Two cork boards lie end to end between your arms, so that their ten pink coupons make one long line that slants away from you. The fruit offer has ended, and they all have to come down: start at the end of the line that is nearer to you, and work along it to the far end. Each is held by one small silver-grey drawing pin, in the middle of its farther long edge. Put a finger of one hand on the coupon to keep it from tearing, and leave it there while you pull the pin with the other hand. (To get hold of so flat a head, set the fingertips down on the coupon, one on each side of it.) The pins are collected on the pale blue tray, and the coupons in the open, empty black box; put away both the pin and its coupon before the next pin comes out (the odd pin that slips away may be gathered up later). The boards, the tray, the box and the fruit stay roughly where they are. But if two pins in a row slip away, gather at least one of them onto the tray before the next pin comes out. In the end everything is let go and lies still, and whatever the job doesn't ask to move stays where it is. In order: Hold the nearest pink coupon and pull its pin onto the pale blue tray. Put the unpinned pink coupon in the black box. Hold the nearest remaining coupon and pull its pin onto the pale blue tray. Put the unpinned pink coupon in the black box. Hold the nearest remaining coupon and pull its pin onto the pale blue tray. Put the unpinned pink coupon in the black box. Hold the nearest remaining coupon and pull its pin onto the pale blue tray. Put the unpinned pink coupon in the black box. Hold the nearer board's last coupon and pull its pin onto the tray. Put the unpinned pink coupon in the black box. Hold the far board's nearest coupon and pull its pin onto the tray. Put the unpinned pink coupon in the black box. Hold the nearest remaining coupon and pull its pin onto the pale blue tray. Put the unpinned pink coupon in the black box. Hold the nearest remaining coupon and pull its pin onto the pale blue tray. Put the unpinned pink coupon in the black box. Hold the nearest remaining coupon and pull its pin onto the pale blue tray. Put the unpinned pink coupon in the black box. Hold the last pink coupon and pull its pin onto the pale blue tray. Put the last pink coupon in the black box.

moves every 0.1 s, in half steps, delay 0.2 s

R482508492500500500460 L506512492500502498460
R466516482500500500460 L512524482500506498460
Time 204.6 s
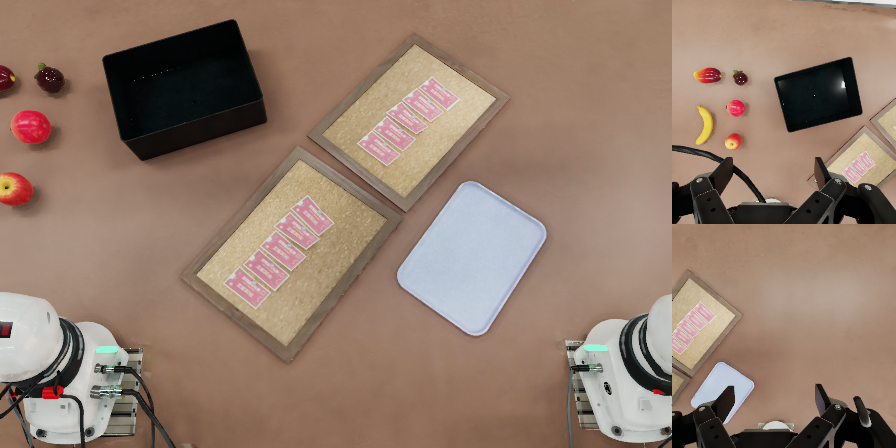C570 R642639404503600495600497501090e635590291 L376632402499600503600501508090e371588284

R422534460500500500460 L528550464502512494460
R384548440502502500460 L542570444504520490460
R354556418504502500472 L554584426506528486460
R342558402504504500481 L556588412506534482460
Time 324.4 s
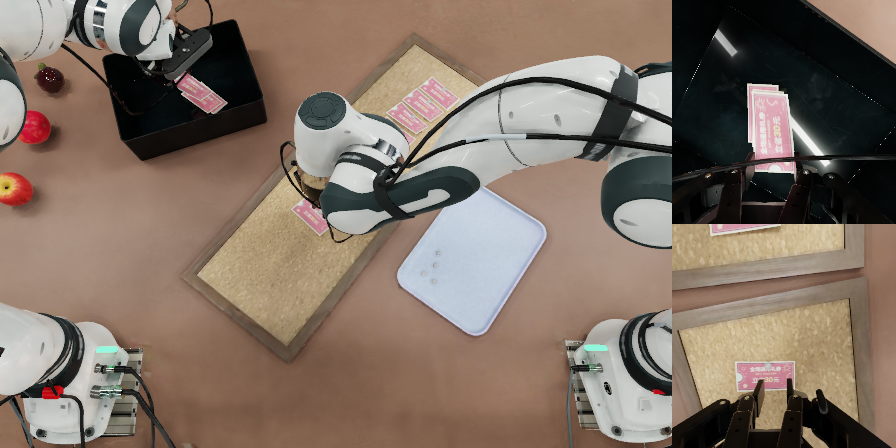C570 R488747345496600496569500427029e585617310 L407746426496600502437499422047e387611328

R500502522510502490500 L512510506498502490490
R500502522510502492500 L512494502498502490490
R502504520508502492500 L510492500498502490490
R500506518506504494500 L510494498498502490514
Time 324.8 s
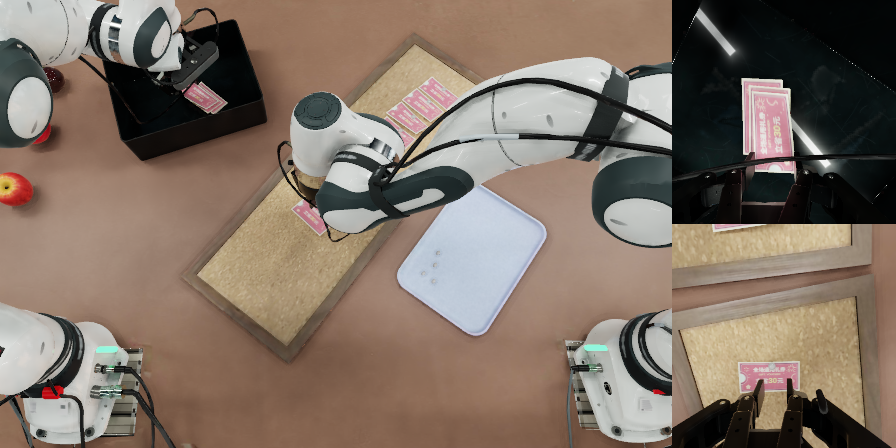C570 R487748346497600496569500427029e583619311 L408755428496600501437499422047e389618333

R498506512504502496500 L510496496496502490512
R498506506 L510496496496502490512
R498504502 L510496496496502490506
L510496496496502490500
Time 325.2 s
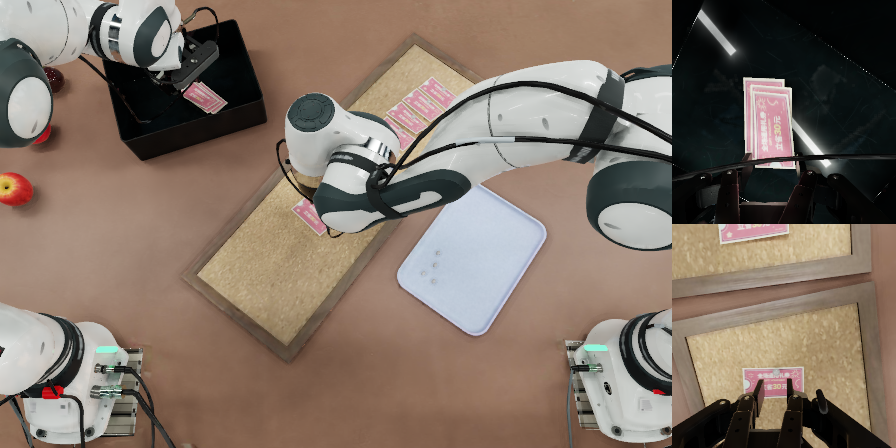C570 R487749348500600500568500427029e582619311 L408755428496600502437499422056e389618333

L510496496496500490500
R502496500 L506496496498500492500
R502496500 L502496498498500494500
R502496498 L500498498
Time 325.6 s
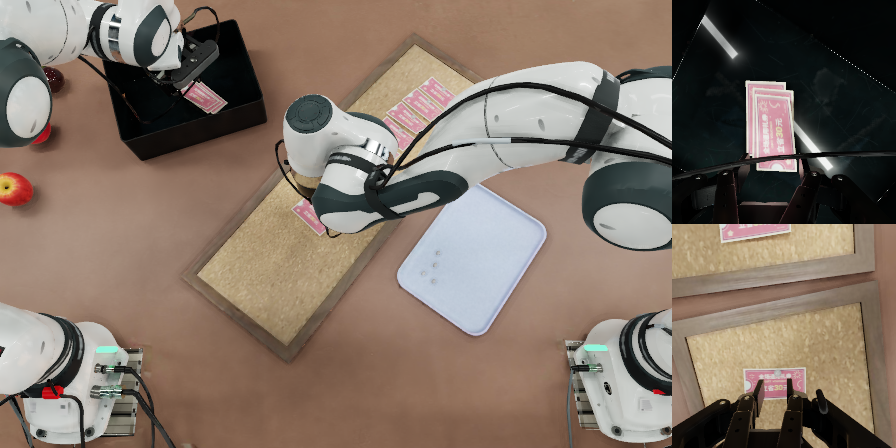C570 R487749349500600500568500427029e582620311 L409755428499600501437500423059e388618334

R504496498 L502496498
R504496498 L502498496
R504498498 L502498496
R504496498 L500498496
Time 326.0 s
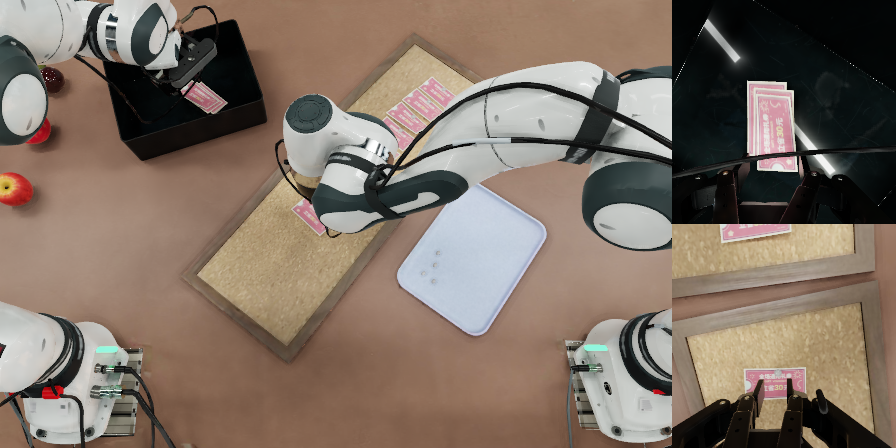C570 R487749349500600500568500427029e582620311 L409755428501600501437501423059e387618334

R504498498 L498498496
R504498498 L498498498
R504498498
R504498498
R504498498 L500476496
R504498498 L502456494
R504498498 L512408484
R504498498 L520366472
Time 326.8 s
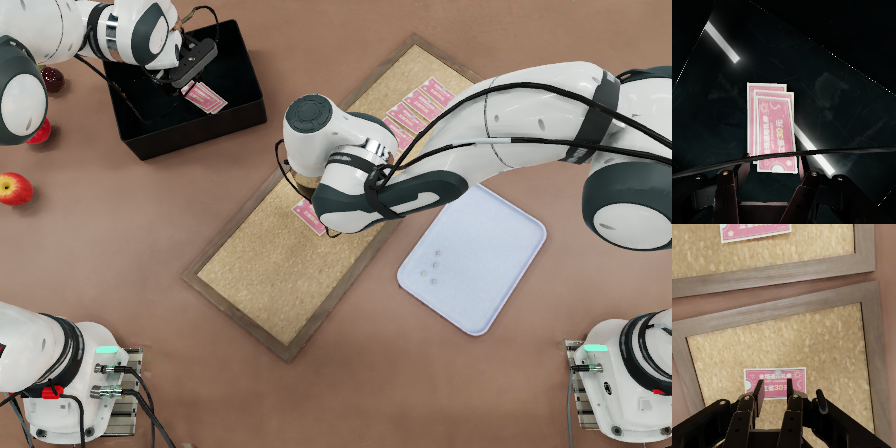C570 R487749349500600500568500427029e582620311 L409753428501600500437501423059e387616332

R502496498 L548358436498500498460
R502496500 L570366402498500498460
R502496500 L592414366492498490460
L604456344486496484460
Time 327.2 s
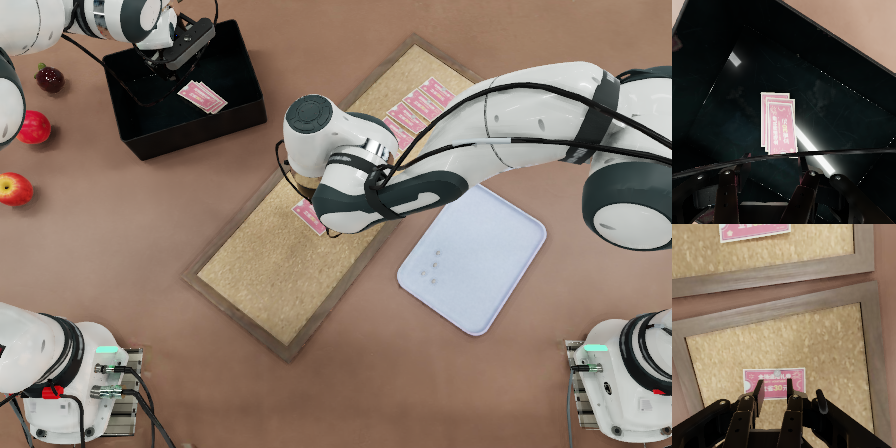C570 R487749349500600500568500427029e582620311 L415734425502600499435501424039e386608325

L604490336478496476477
L600506338474496472485
L598514342470498466500
L598514348468498462500
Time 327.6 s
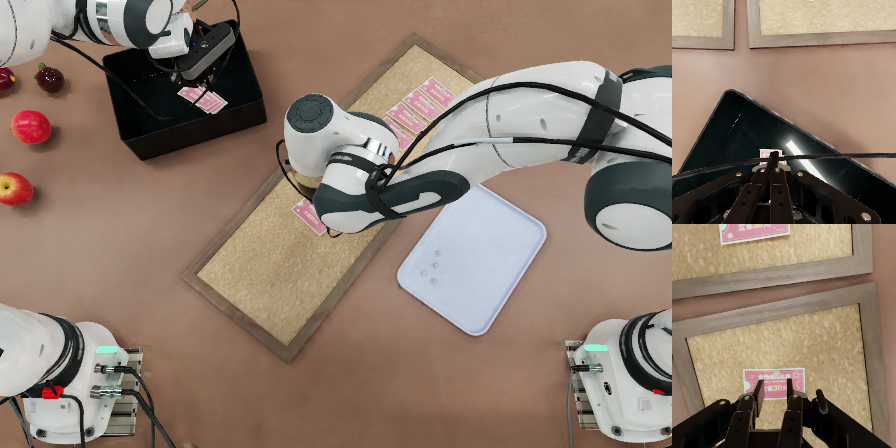C570 R487749349500600500568500427029e582620311 L432727405513599490436501423000e386601315

L594524352466498460500
L590534356466498460500
L586552364466498462500
L586570370468498462500
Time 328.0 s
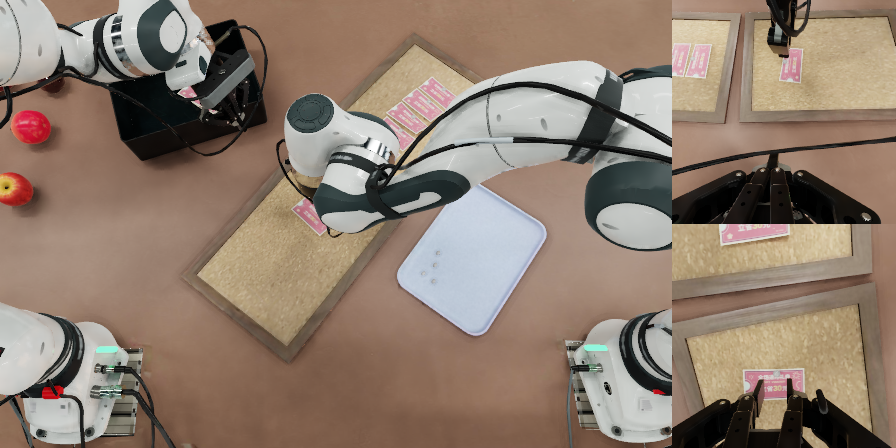C570 R487749349500600500568500427029e582620311 L453730379537588470437501423000e386599312

L580584390470498466500
L574594406472500470500
L558590432478498478500
L550582450482498484500
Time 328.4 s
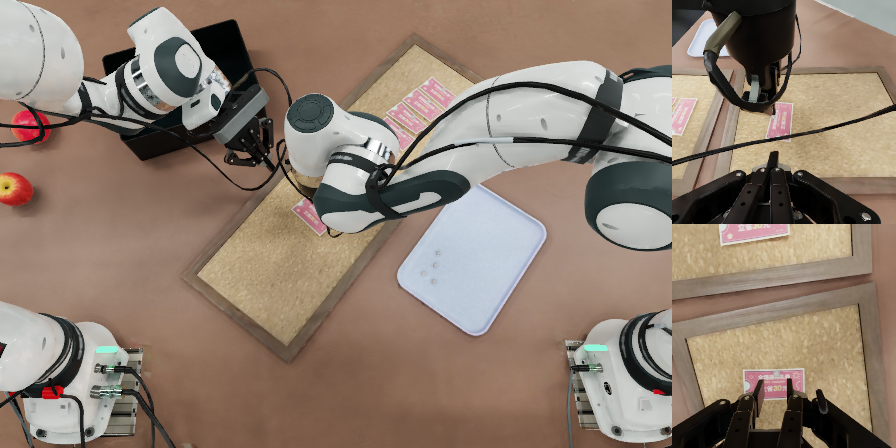C570 R487749349500600500568500427029e582620311 L466736362552575458436501423000e387602316

L536562474490498492500
L526546492
L516530504
L506520508
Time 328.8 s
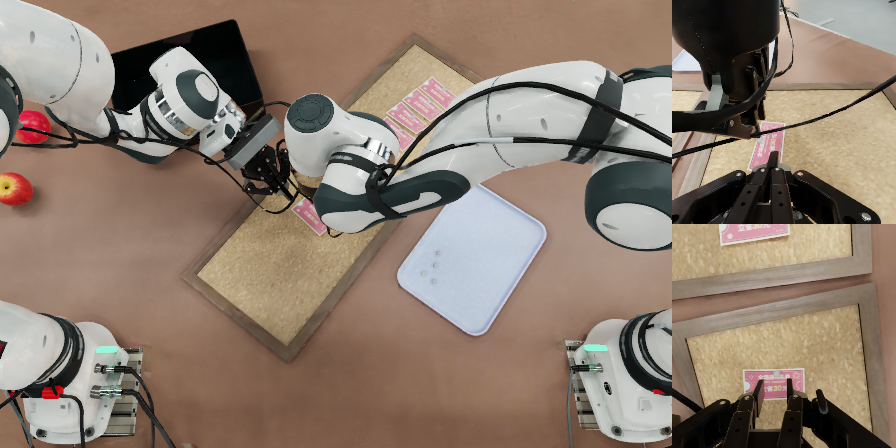C570 R487749349500600500568500427029e582620311 L474747351558565450436499424000e390609324

L500516510
L498518508
L496518508
L496518508
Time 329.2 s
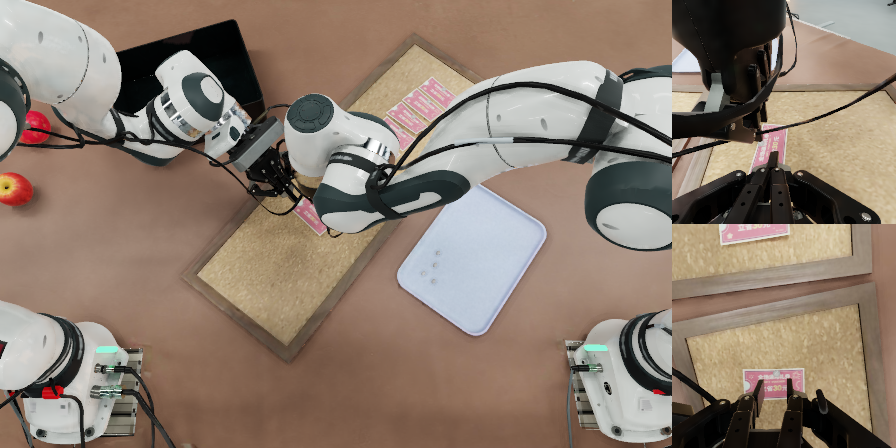C570 R487749349500600500568500427029e582620311 L475747351558564450436499424000e391610325

L496516504
L498512502
L498508500
hold
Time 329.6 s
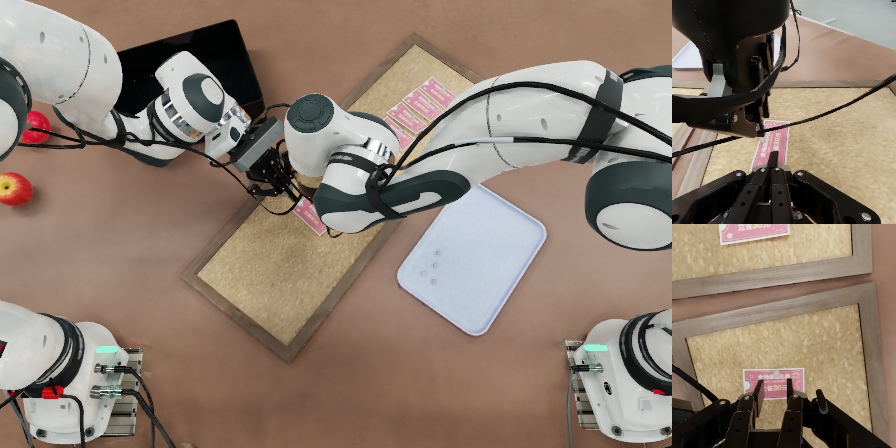C570 R487749349500600500568500427029e582620311 L475748352558565452436500423000e391610326

hold
hold
hold
R500516500 L504510498
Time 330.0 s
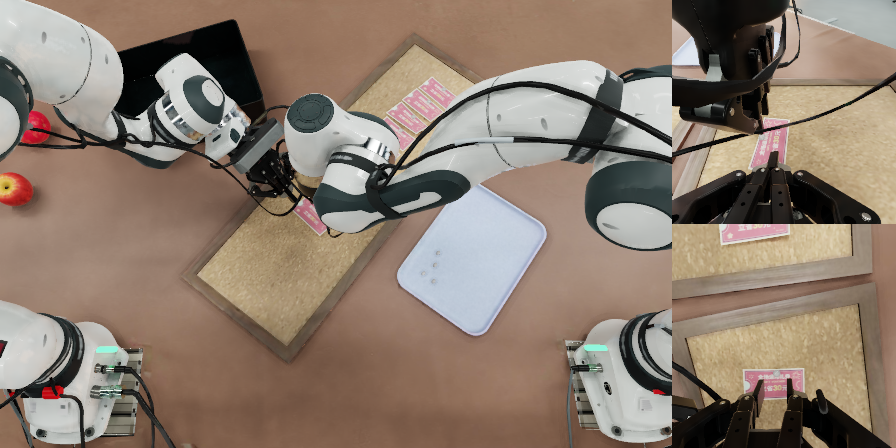C570 R487749349500600500568500427029e582620311 L475749352558565452437499422000e391611326

R500532498 L508522496
R502546498 L512532494
R502558498 L516538492
R502556502 L514534494
R500548506 L510528498
R498536510 L506520500
